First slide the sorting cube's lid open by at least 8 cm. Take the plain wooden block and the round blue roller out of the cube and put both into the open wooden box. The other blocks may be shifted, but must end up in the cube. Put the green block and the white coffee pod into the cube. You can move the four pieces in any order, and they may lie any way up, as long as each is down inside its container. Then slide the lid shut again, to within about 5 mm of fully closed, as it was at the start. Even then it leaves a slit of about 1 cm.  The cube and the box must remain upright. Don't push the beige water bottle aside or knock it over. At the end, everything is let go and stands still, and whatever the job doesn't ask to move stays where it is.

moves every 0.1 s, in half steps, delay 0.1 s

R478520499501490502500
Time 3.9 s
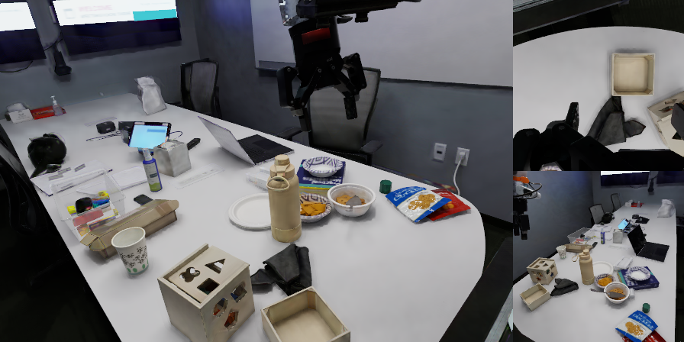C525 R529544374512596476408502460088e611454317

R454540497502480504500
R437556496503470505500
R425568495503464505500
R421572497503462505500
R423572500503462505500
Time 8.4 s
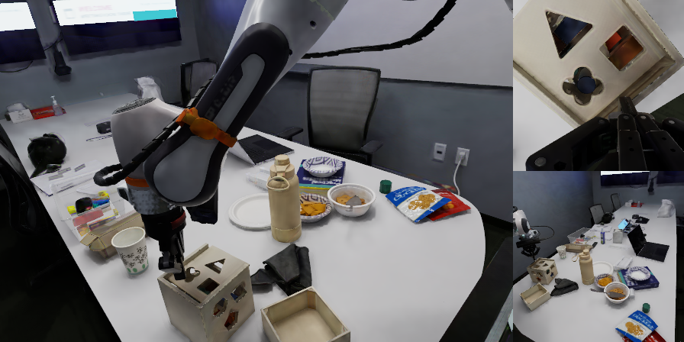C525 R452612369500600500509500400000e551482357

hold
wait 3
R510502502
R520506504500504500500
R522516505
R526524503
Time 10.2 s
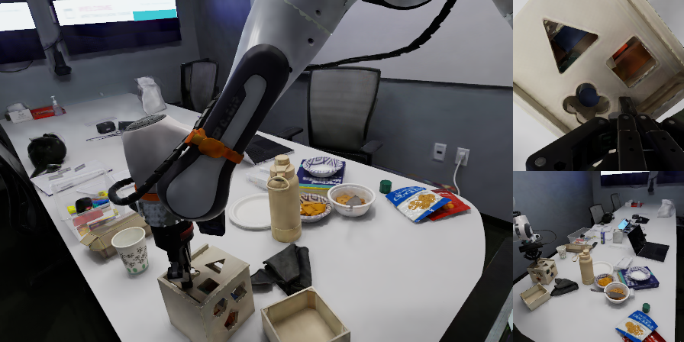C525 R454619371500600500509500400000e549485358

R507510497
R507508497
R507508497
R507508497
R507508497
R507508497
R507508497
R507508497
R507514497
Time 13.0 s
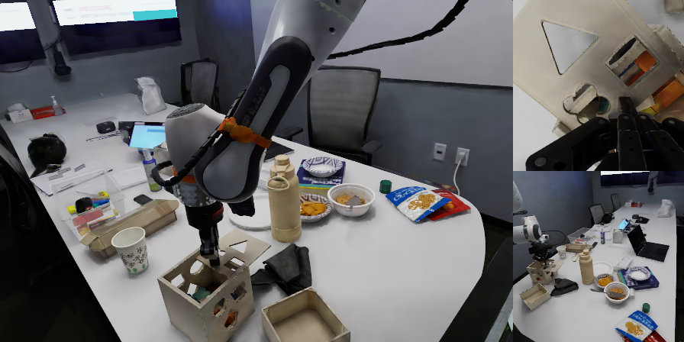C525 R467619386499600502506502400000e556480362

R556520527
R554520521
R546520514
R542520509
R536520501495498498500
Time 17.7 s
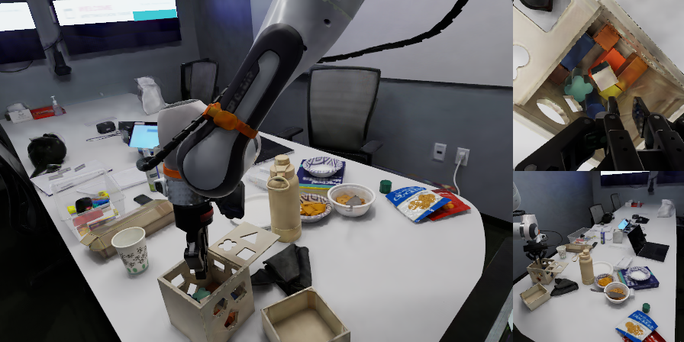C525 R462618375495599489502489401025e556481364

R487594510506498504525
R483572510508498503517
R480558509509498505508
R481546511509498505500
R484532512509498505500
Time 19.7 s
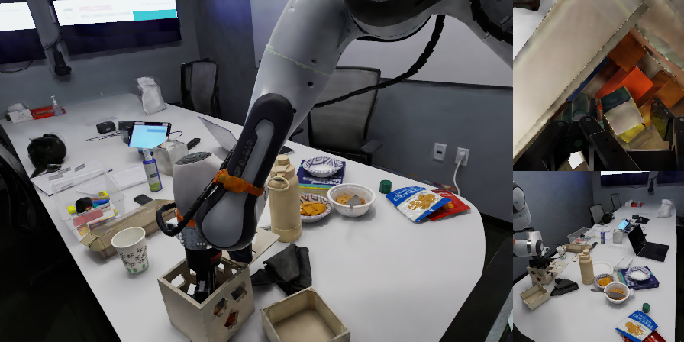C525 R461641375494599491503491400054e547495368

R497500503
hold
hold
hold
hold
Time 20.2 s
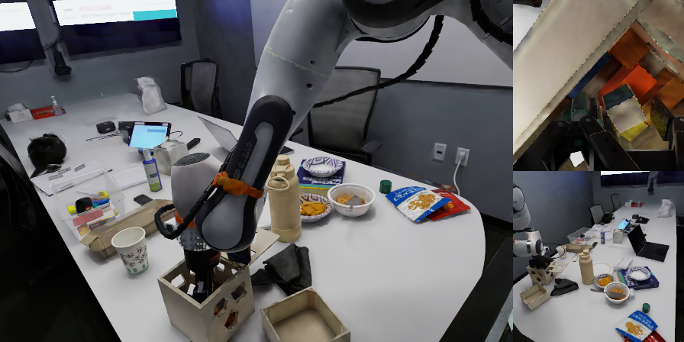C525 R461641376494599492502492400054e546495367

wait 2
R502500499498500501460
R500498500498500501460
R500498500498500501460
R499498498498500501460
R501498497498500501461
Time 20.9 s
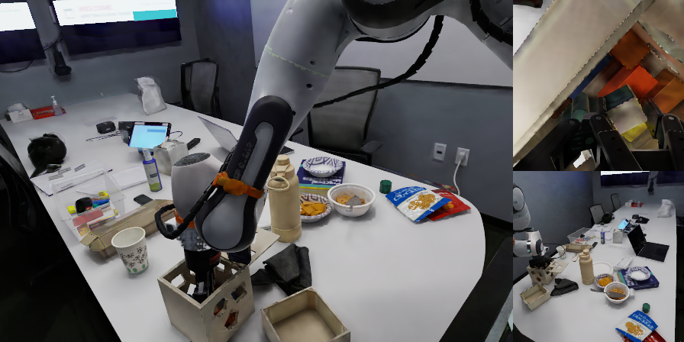C525 R461641376494599492502492400040e546496367

R501498497498500501461
R500498496498500501461
R500498496
R500500496
hold
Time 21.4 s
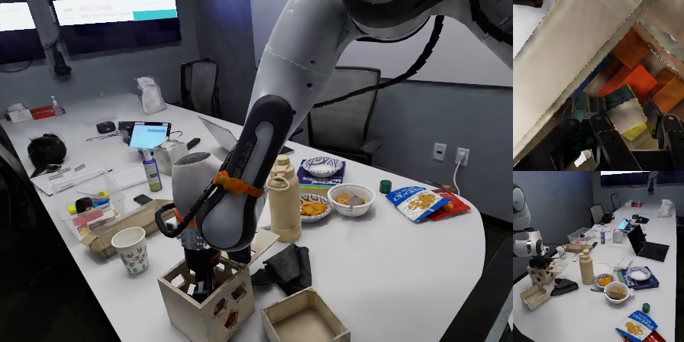C525 R461641376493599491502491400040e547496367

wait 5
R502486499
R502472499
R502448499
R504424500
R509388500
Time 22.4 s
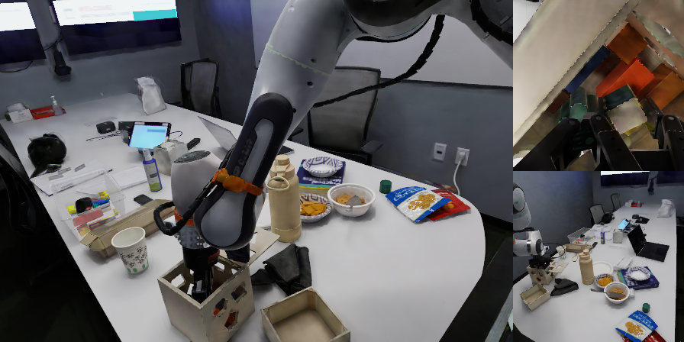C525 R459639375492599491502491400040e548494367

R517362499
R523342498501500493490
R529334495501500493490
R567354482501502488490
R603376470500506485490
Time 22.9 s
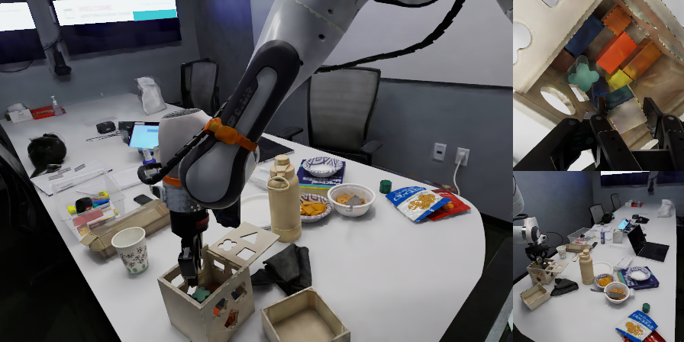C525 R457617377490599492503492400040e555483364

R628426463501508482490
R636464461500508480490
R633490463501508482490
R626502462499510483490
R620504464500512485490
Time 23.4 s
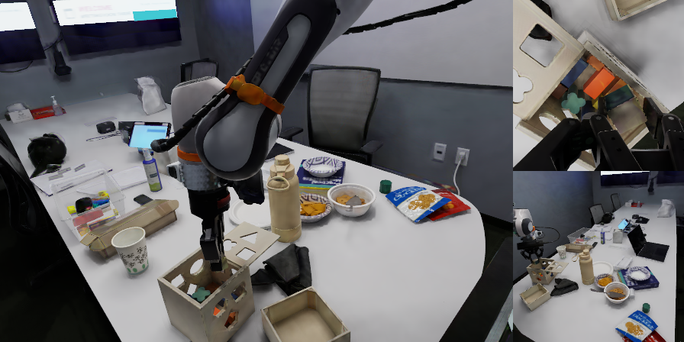C525 R474607371498600492500492400040e566470357

R612500466500514487490
R608498467501514488490
R607498468501514488490
R605496469502514490490
R605500469502514490490
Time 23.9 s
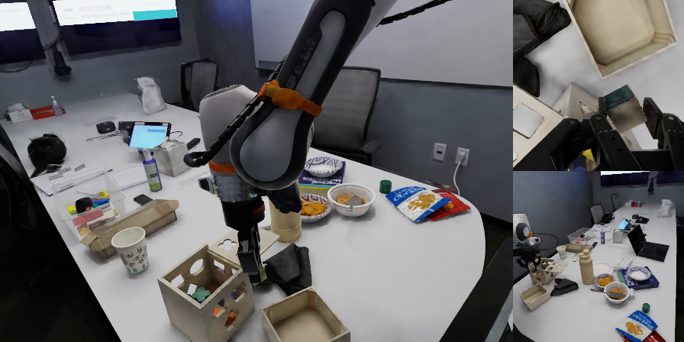C525 R492611366506599491496491401040e571465352

R605502469502514490490
R601504471504514489490
R591520473502514490490
R579538476503514492490
R569548481503512492490
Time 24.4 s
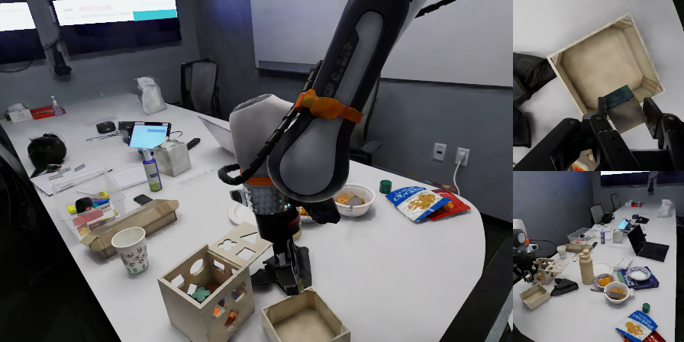C525 R509615360513599490491491401040e575463349

R549566491503510492490
R530582499501508493490
R514594502501506493490
R504598500499506494490
R496592502499504494490
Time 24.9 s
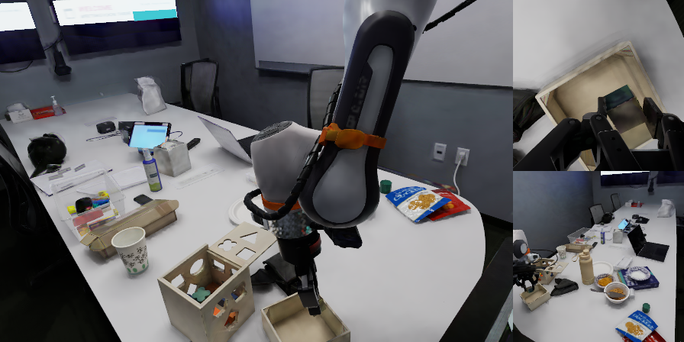C525 R518627358516598489488491401040e571466353

R491580504502504495490
R488566508502504495490
R489554510505504496490
R489538510505504496490
R490532511505504497490
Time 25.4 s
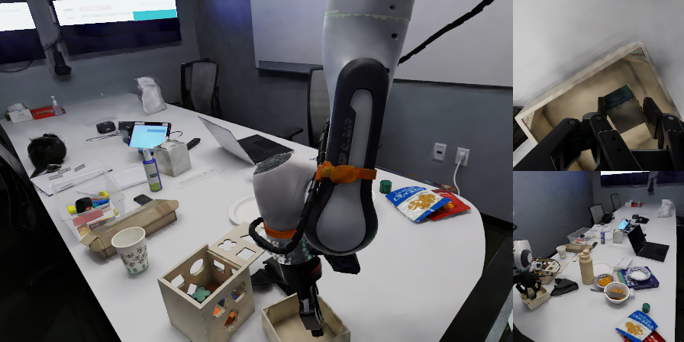C525 R518639357518598487487489401040e562475360

R492526510505502497490
R492524512505502497490
R494524511505502497490
R494526511505504497490
R494524511505504497490
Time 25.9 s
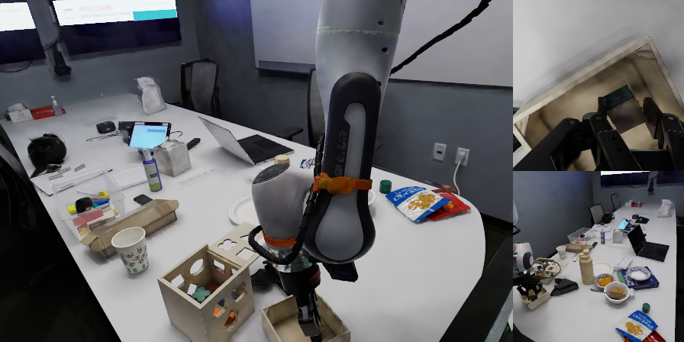C525 R518643357518597487487489401040e559478362

R496520511505504497490
R496514511506502499490
R494508511506502499490
R496504511505502497490
R496504511505504497490
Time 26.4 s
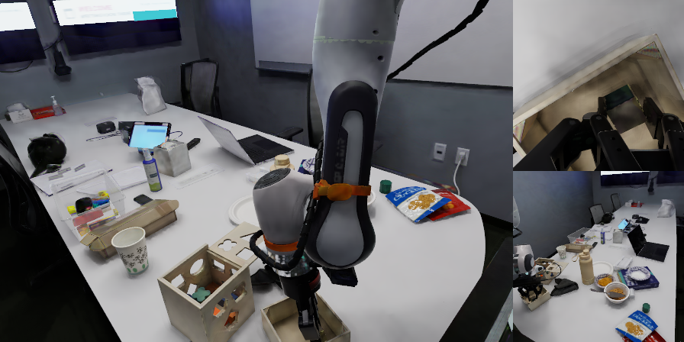C525 R518646357518597486487488402040e557480363

R496504511505504497490
R497504508505502497490
R498502505
hold
hold
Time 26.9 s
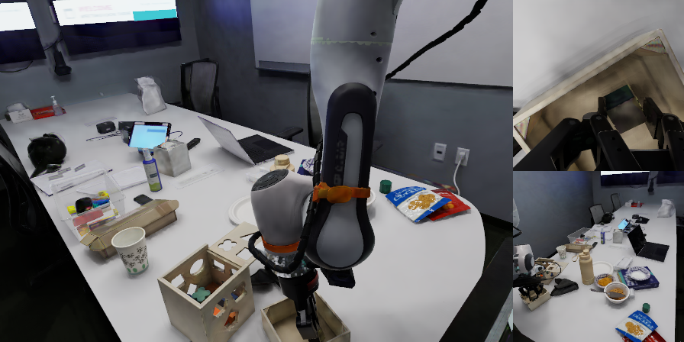C525 R517646358518598489486491401040e556480362

hold
R503500503
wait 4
R502498499499500498514
R502498499500500500509
R500498500500500500509
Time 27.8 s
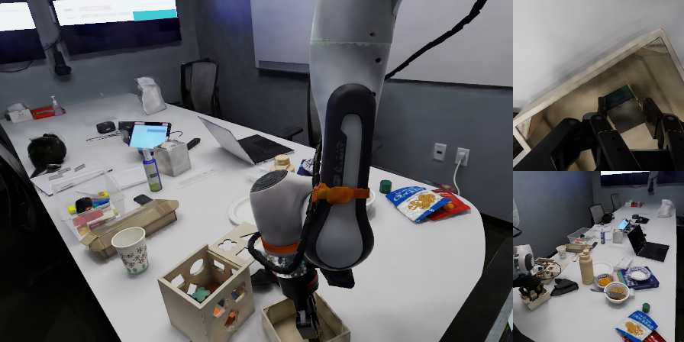C525 R517646358519598489486491401042e556480361

hold
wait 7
R499474498
R499448498
R494408501
R491374504501500502500
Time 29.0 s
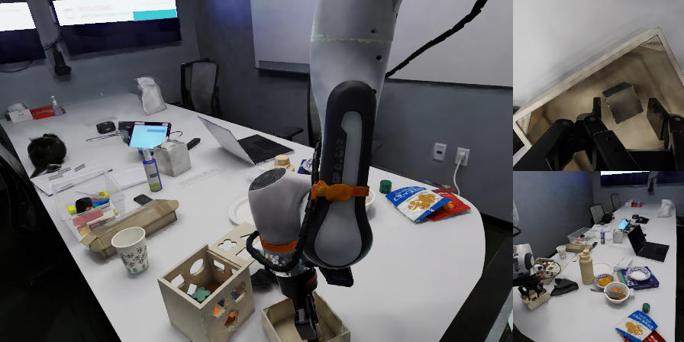C525 R516644358519598489486492401048e558478361

R483352510503500505500
R477346513506498508500
R472354515507496510500
R466366513508494512500
R447386518507492519489
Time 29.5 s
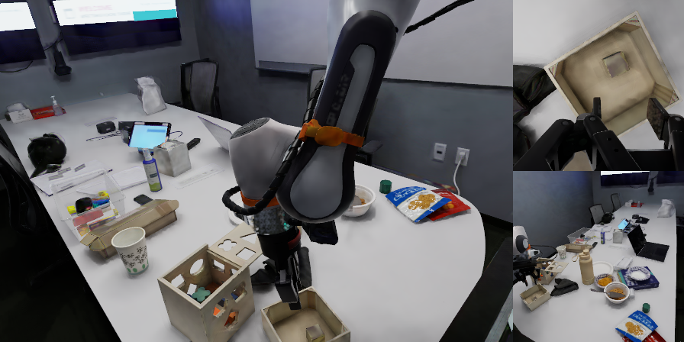C525 R508621361515599493487495401048e570466353

R427404523505488529489
R420434526502484532491
R411460528500484538500
R408482529498484538500
R407496528498484538500
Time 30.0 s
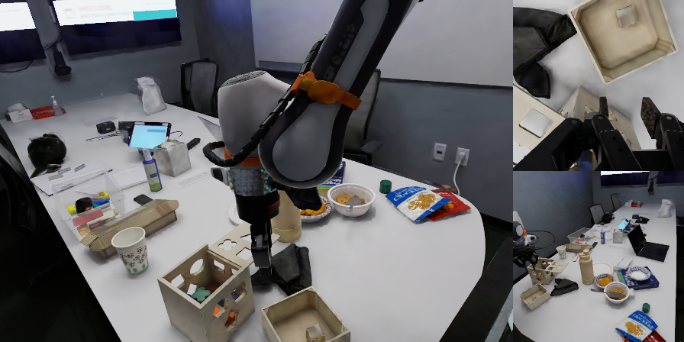C525 R494605366499600499496499400037e577461346

R401508528498484538500
R394514527498486538500
R395518526498488538500
R394524529499492536500
R401524528500496533500
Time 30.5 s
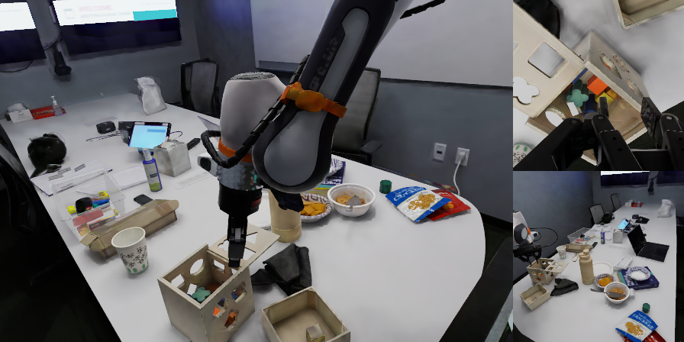C525 R478604371478597500504501400037e574464351

R410524529501498530500
R422524527504498527500
R444520522504498518500
R453518517503498516500
R456514514504498514500
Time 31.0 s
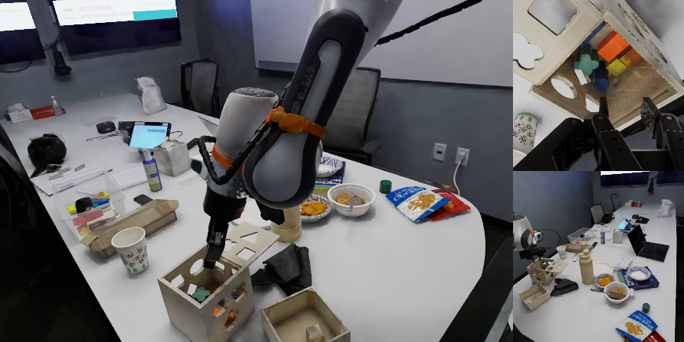C525 R466607375464593500504501400037e567470358

R458510515505498515500
R463512515504498514500
R466512513504498514500
R467512515505498511500
R470512516505498511500
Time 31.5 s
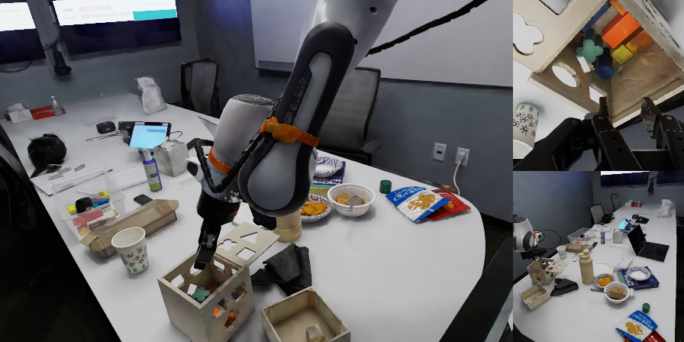C525 R461608376459591501503502400037e564473360

R469510514505498511500
R475508512504496509500
R481508511504496509500
R485508511505496506500
R489506510505498506500
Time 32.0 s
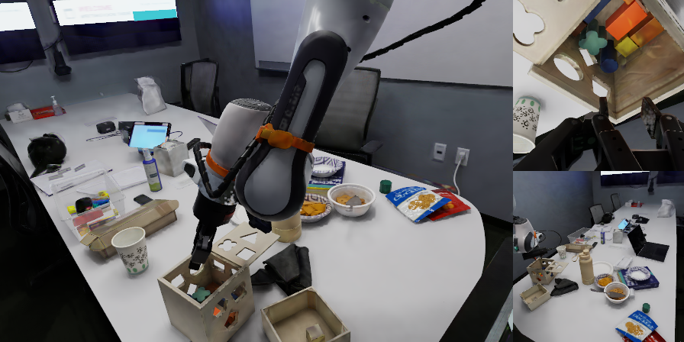C525 R458609377456590501504503400037e563474361

R491506509504498505500
R491504509504498505500
R492506506
R494504505
R496504502
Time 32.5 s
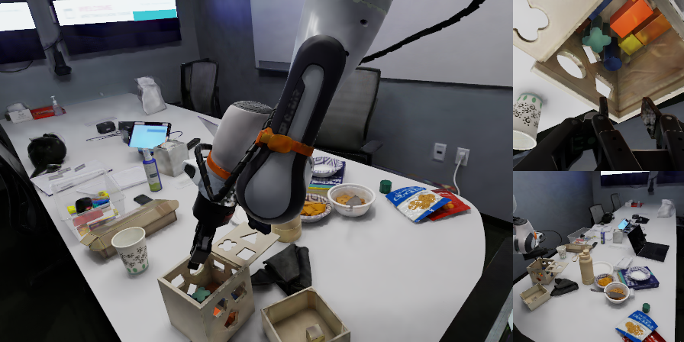C525 R457609378455589502504505400037e562475361

hold
hold
hold
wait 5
R496528500
R489556501
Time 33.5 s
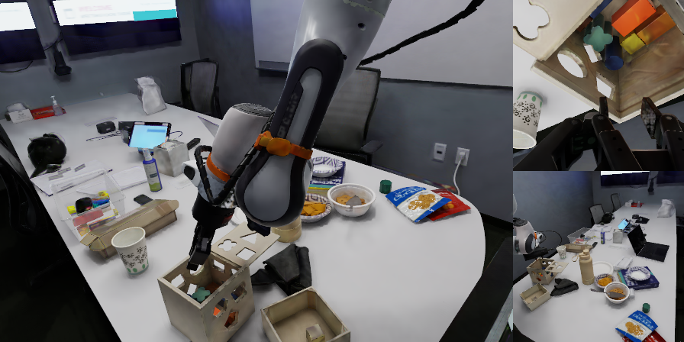C525 R457610378454589503505505400037e560476361

R482578499498500501500
R475596498
R471602500
R470598503
R473570504
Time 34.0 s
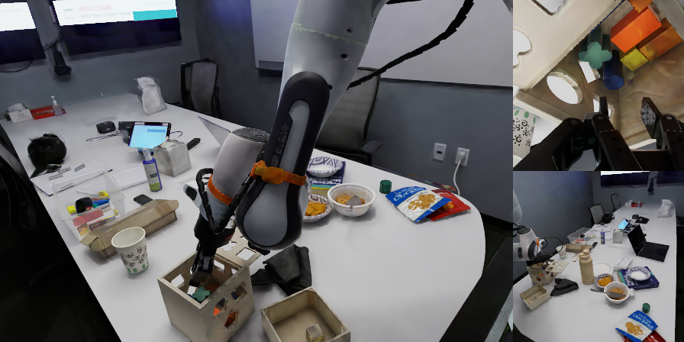C525 R456623378455589502505505400037e553484363

R476554505
R478542504
R480538505
R482538504
R486534502
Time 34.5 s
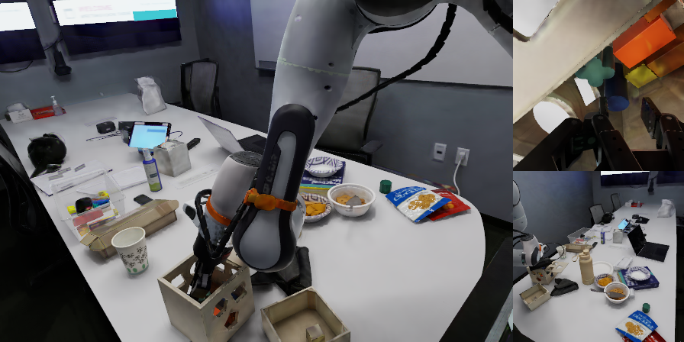C525 R453632378455589502505504400037e547492365

R487530501
R487528501
R487524501
R489520501
R489518501
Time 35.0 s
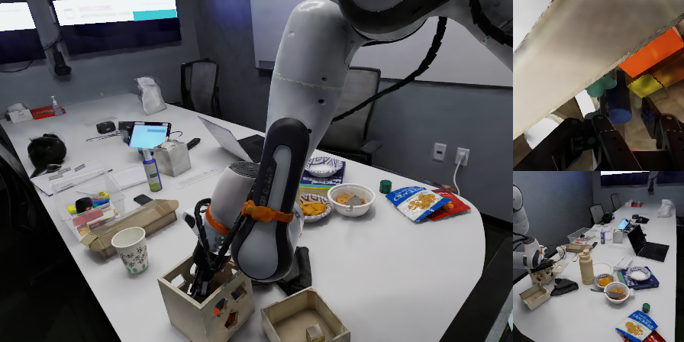C525 R452637378455589502505505400037e545496366

R490520502
R490518502
R492514502
R492510502
R494506501
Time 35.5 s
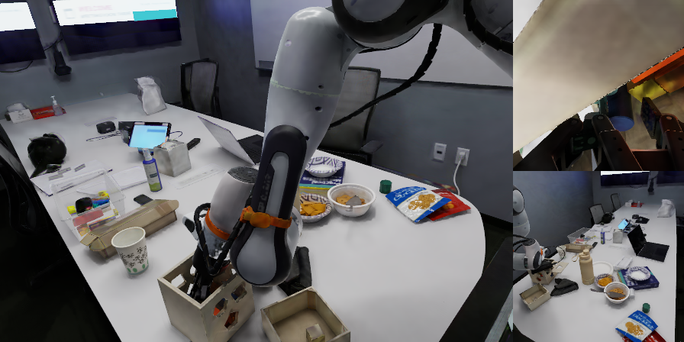C525 R451640378455589502505505400037e544498366

R494504501
R496504500
R496504500
R498504501
hold
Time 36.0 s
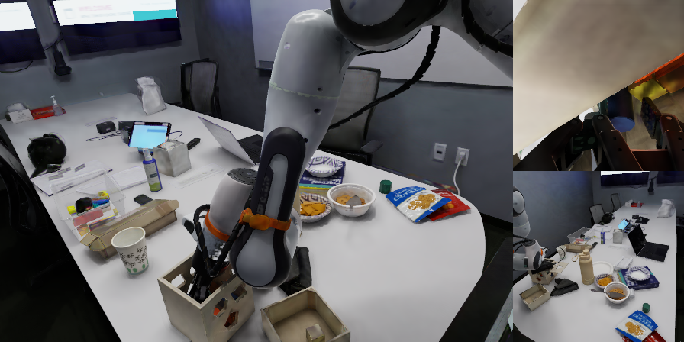C525 R451640378454589502505505400037e543499366

hold
hold
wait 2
R500500500500498500463
R500500500500498500463
R502500499500500500466
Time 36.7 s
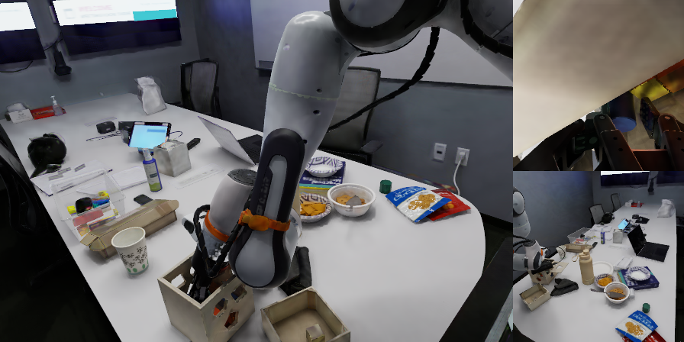C525 R450640379454589502505505400031e543499366

R504502498499500498474
R504502498499500498474
R504502498499500498474
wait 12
R505488497
R510474498
R514462498
R516448497
R519426498
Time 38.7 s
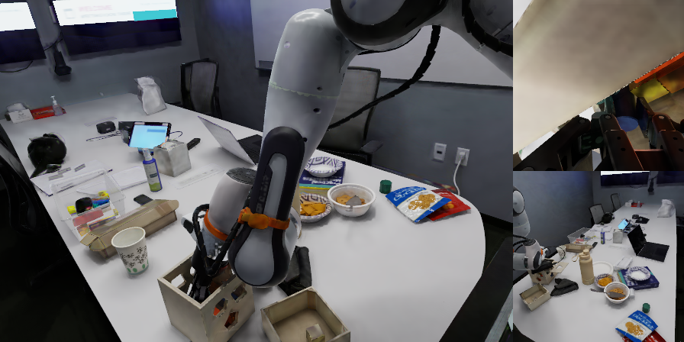C525 R451640378455589502506505400027e544498366

R522410499
R527390496
R533378496
R541360494500500500490
R546344494502500495490
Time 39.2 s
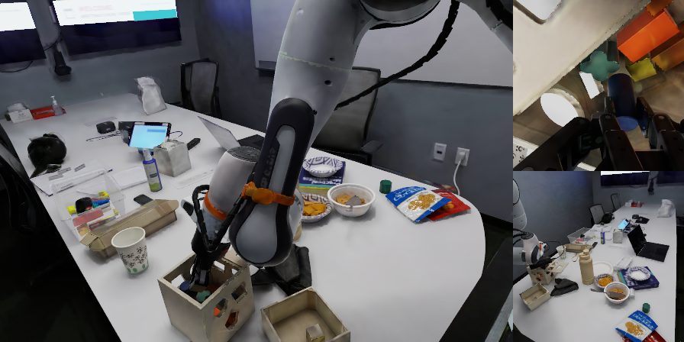C525 R453628379455589502505505400027e550489364

R552332493504502485490
R555326494509502476490
R543364493509502481490
R559396484504508480490
R576428474501516478490
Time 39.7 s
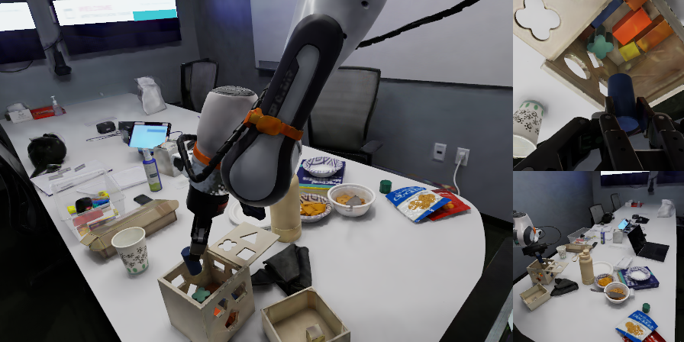C525 R459604379466594503506505400026e564471356

R584448468498518477490
R589464463494522478490
R591476462493524481490
R592486460494526483490
R593494459492526484490
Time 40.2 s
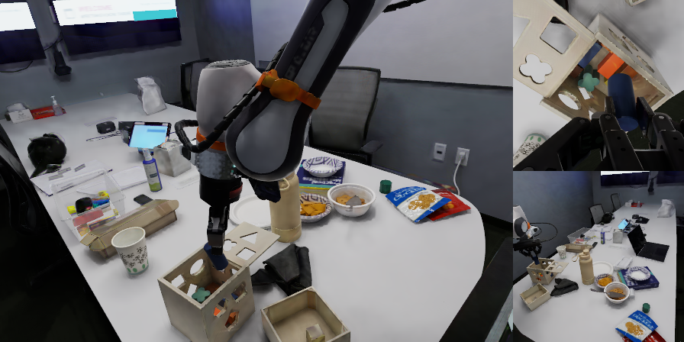C525 R474600374482598502496502400026e572464348

R593496457492528484490
R591494458492528484490
R589496459494528483490
R587500460494528483490
R583502461494528483490
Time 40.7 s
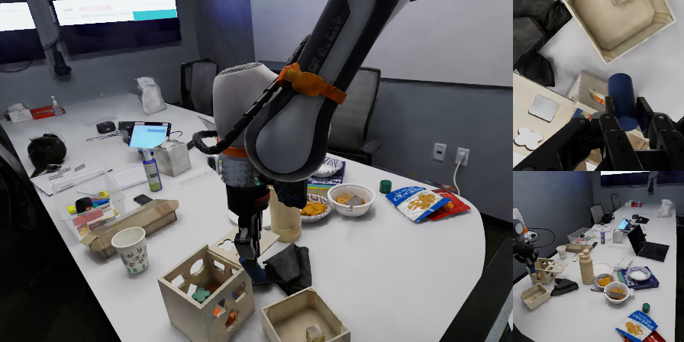C525 R492603366497600498480497402026e577460344

R570522465495524494490
R557542471497520503490
R546554476499516512490
R526570486503512521490
R508582494504508527490
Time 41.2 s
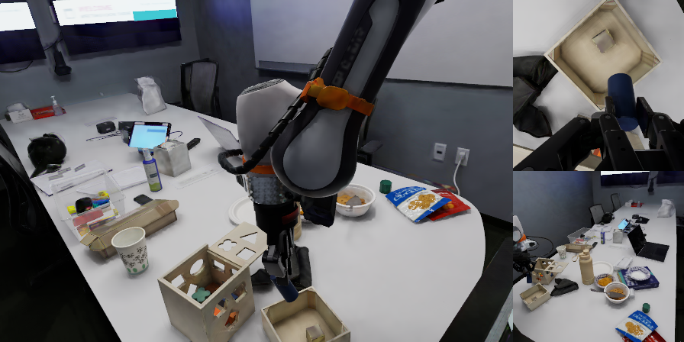C525 R505610360503600494469495405026e578460343

R496588502505506531490
R489590505505504529490
R485582507505502526490
R482570504504502522490
R479556503505502520490
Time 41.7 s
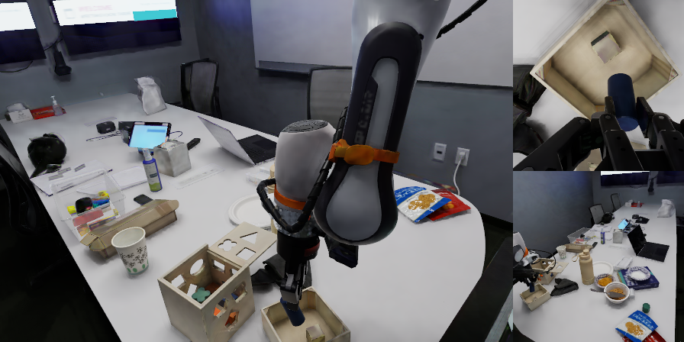C525 R508626360489599495467492406026e569466350

R478542501504500518490
R478526504505500515490
R478518504504500514490
R477514506503498512490
R475512507503498512490
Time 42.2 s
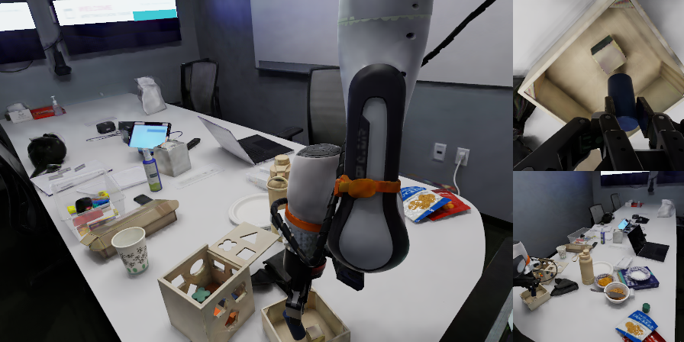C525 R508634359485599495466490406026e561472354

R473512508505498511490
R475514507504498509490
R475514507504498509490
R474508505504498509490
R475502507504498509490
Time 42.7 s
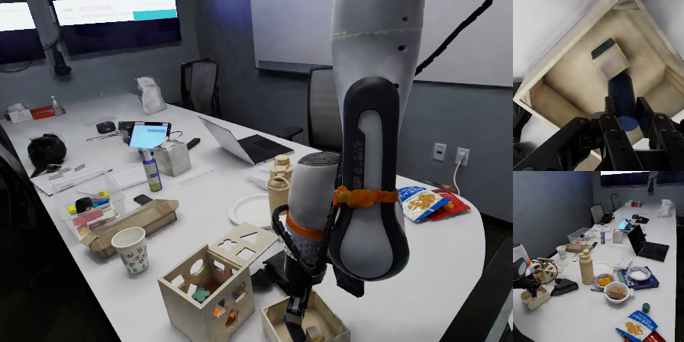C525 R508638359485599495466490406026e558475356

R476496509504498509490
R476494509503498512490
R476492509503498512490
R477492508502498510490
R483494506503500507490
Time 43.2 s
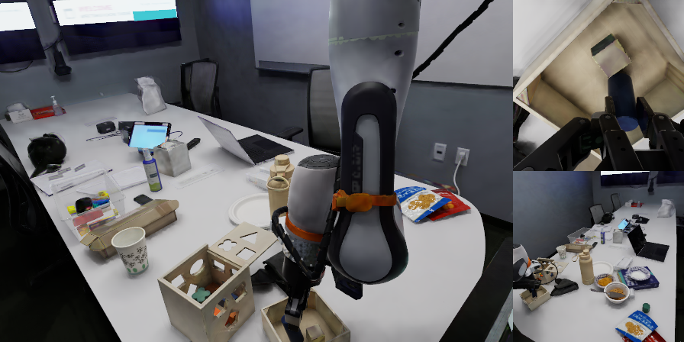C525 R507638359483598496467490406027e557476356

R489496505
R493498503
hold
hold
hold
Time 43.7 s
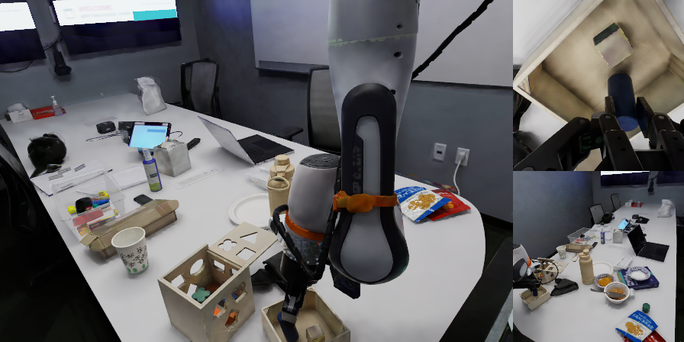C525 R505638360480598497467491406027e557476356

hold
hold
hold
hold
hold
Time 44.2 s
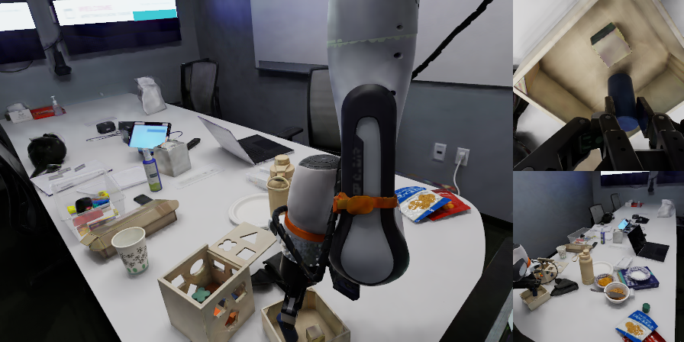C525 R505638360480598497467491406027e556477356

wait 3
R502500499500500500514
R502500499500500500512
R502500499500500500512
R502500499500500500506
hold
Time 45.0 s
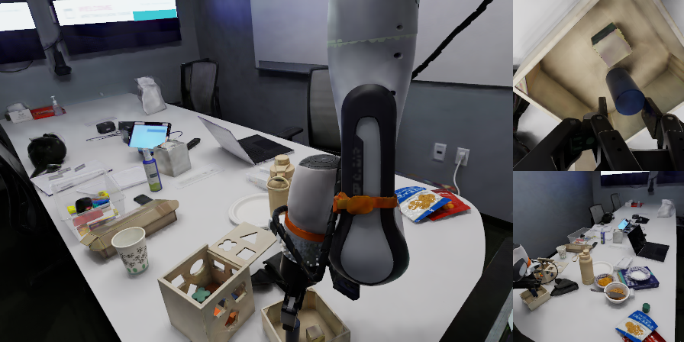C525 R505638360480598497467491406039e556476356

hold
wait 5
R502474499
R502448499
R505426502496498482500
R512408503493498466500
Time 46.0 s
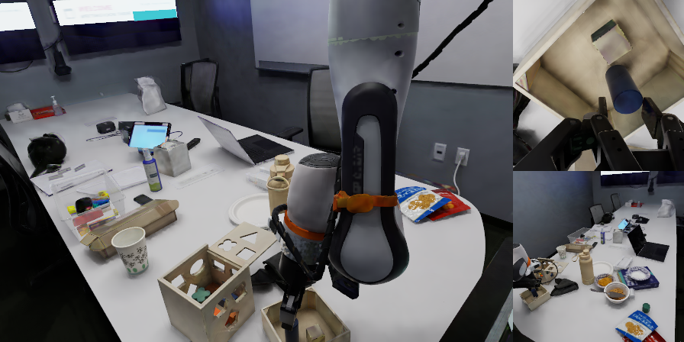C525 R504636360480598497467491406039e558475355

R530398530493506457500
R539392559495514460500
R552416579498520472500
R564442585499524483500
R567468583498524490500
